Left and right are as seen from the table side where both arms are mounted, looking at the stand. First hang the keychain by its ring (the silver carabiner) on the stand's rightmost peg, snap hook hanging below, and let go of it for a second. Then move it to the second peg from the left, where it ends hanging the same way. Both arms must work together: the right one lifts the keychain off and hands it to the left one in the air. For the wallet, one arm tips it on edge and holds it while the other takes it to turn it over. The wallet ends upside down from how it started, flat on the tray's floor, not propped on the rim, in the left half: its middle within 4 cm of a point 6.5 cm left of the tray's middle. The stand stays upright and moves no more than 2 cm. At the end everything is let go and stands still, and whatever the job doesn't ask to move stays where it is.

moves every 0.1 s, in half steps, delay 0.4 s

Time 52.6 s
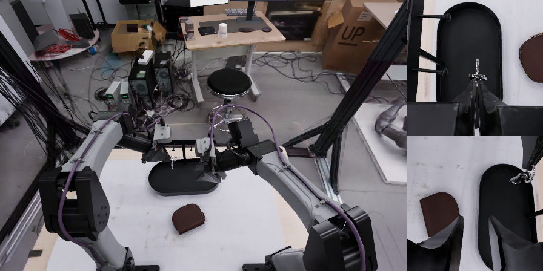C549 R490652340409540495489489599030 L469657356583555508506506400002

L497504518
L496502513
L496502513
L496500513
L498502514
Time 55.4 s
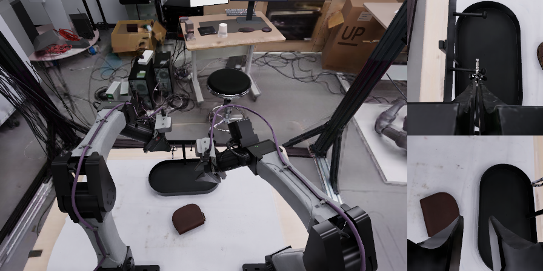C549 R490652340409540495489489599030 L468657367583555508506507400002

L500506508502500501510
L500500508504500499508
L500498508
L500498508
L500498506
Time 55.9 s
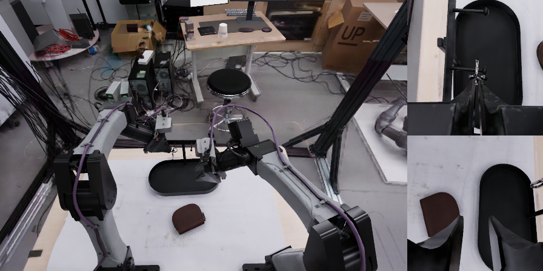C549 R490652340409540495489489599030 L468659367583555507506504400008

L500498506
L500498506
L492494506
L485488502
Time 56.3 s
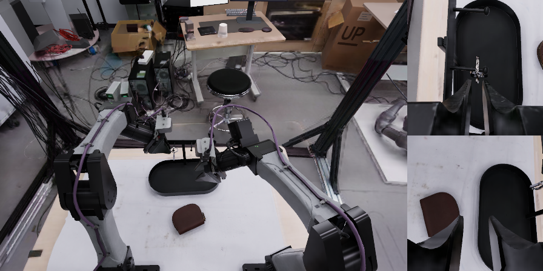C549 R490652340409540495489489599030 L468659368583555507506505400012

L479482500
L477482493
L487492488
L496500484492502500500
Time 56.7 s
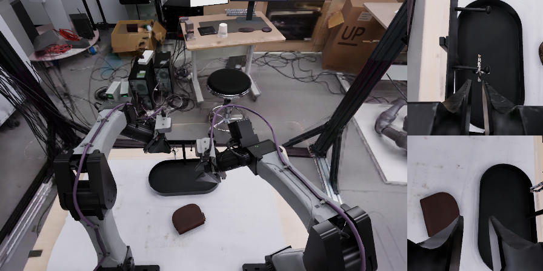C549 R490652340409540494489489599030 L467659368583555508506506400012

L503504482490502499500
L505504483490502499500
L504504485490502499500
L504504485490502499500
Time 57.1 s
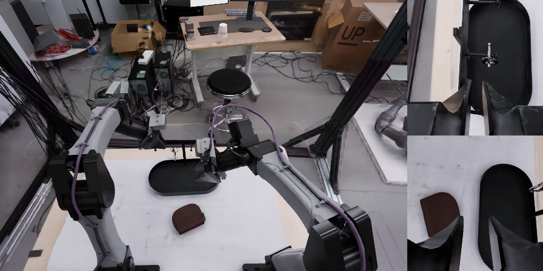C549 R490652340409540494489489599030 L463656370583555512506511401012

L504504487492500498500
L505502489
L504500493
L504502493
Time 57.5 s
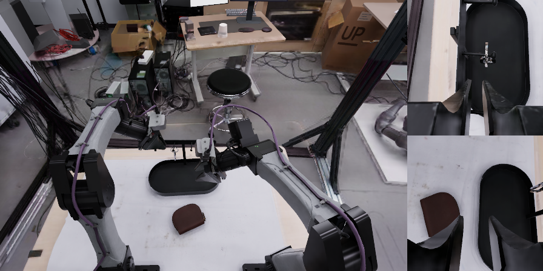C549 R490652340409540494489489599030 L463656369583555510506510401012

L504500495
L504500495
L502502494
L501502496
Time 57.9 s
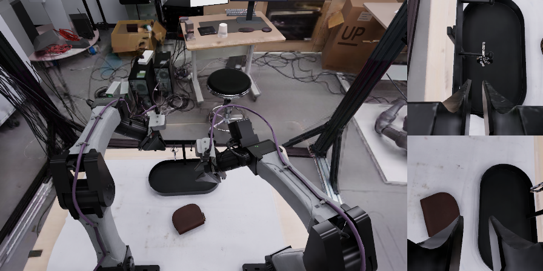C549 R490652340409540494489489599030 L463656369583555509506508400012

hold
hold
hold
hold
hold
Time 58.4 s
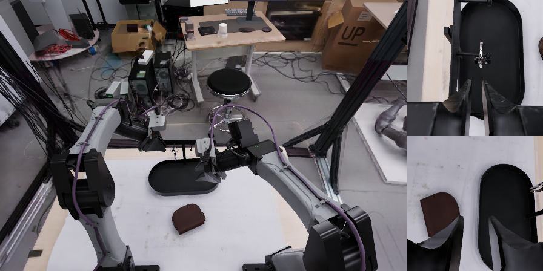C549 R490652340409540494489489599030 L464657368583554508506507400012

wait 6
R521516514498508501506 L495486482500500508500
R544532527497516503506 L491474466499500516500
R560544538495522503500 L486464452500498523500
R567546548499526504506 L491472445496496528500
R562540553505524505506 L502488442493494533500
R560542552507522506500 L508504444488492534500
R559542554507522506506 L516522452487488538500
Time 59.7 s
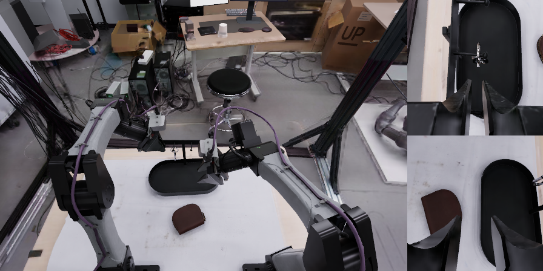C549 R493655341408540497493493600035 L463655367582556509506507400012

R561546555505522505506 L518532466488484540500
R561552555503522505500 L523536477492482541500
R563556555501522504506 L523540486497480541500
R564556554503522505506 L522542490499476541500
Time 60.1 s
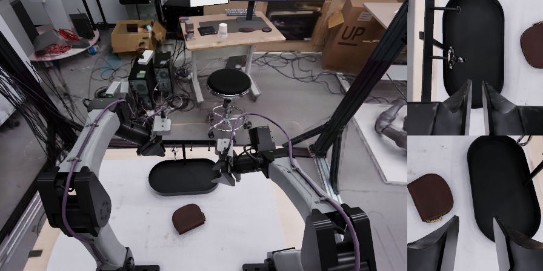C549 R504662347408539509508496600041 L466651357575565508507505400012

R564554554503522505500 L521540493501476542500
R566556554503524505500 L524540496503476540540
R566556554501524504500 L523542498503474540540
R566554552501524504500 L523544498503474540540
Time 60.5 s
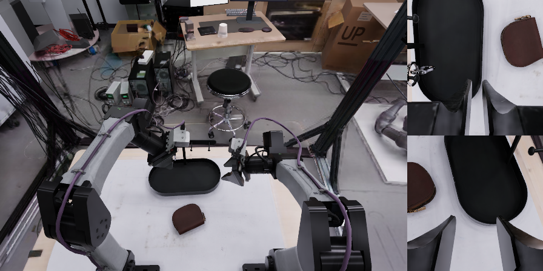C549 R515669354410537521522498598049 L473656348563578503509497401012

R566554552499524504505 L523546498506474539535
R569554551499526504505 L527554499506474539529
R567556548499526504500 L527562499503474540512
R569558549498526506500 L529570500501476540500
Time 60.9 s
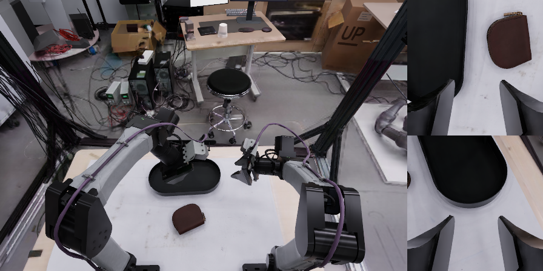C549 R525676361412536532534499594051 L480663341547588501516492402055

R571558549496526505500 L532578499501476542500
R571556549496526505500 L530580496501476542500
R550538537499518502500 L530578498503476540500
R530520527502512501500 L527572501505478535500
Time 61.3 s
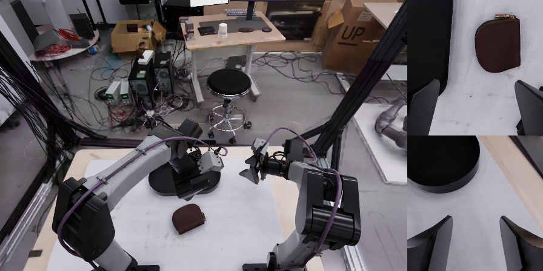C549 R536684368417535543546501589055 L486669335532595501524493403086

R517508521504506499500 L521562506506480531500
R514508516502506499500 L517548513507484525500
R513510512 L516540517510488522500
R511512512 L519532522512492518500
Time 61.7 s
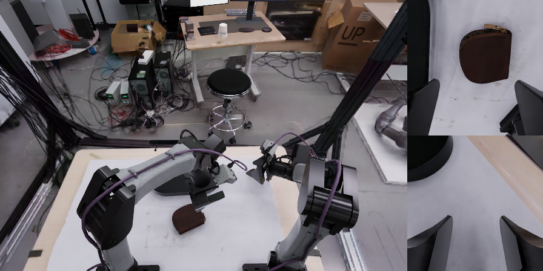C549 R544691373421534551555506583055 L493680329515599497532492406086

R510512509 L520526524513494514500
R509510505 L520524526513494512500
R507506504 L516524525511496512500
R505502504 L516524525511496512500
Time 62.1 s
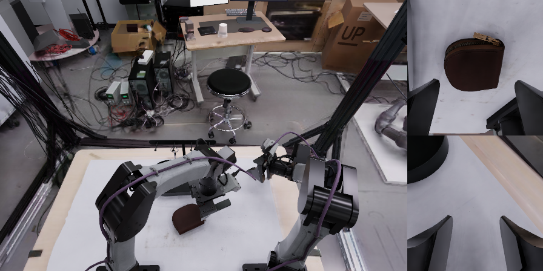C549 R544690374421533552556504583055 L495688326505600494539492408086

R504504501 L516524523511498512500
L514524523511498512500
L512518524512500510500
L511514528512500508500
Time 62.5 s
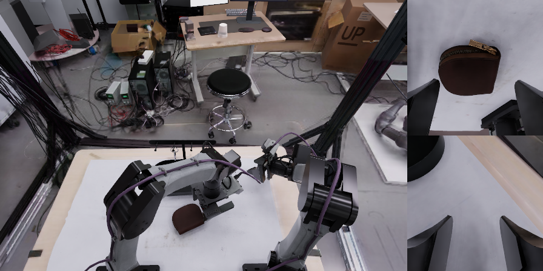C549 R545692375422533553557504582055 L497690325501600493542493409086

L508510529512502508500
L508510531512502508500
L506512529512502508500
L505512526510502507500
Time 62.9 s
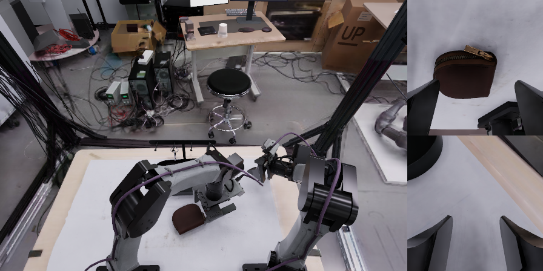C549 R546692375422534553558504581055 L498692324499600492543494410086

L502510521509502507500
L501504517507502504500
L503500511
L502500507
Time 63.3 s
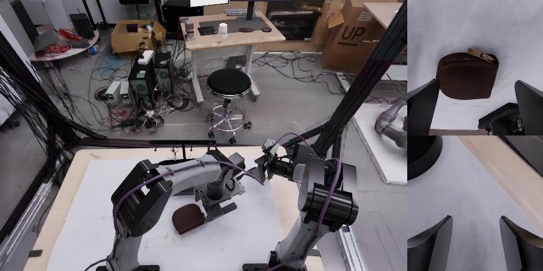C549 R546692375423534553558504581055 L499693325498600494544496410086

hold
hold
hold
hold
